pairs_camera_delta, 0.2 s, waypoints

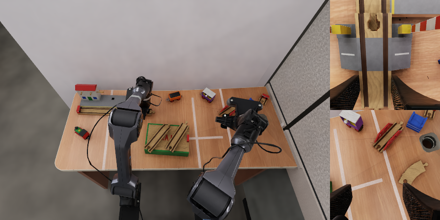R 278 53 806, 10 6 99, 98 19 -11, 67. L -108 3 1032, -10 49 86, 3 -87 50, 40. Camera 921, 0 -50 -86

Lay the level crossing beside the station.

R: position x=+0 y=+0 z=+0 grip=-1 | L: position x=+0 y=+6 z=+5 rotation rx=-0.4 ry=+0.0 rz=+0.2 grip=-12
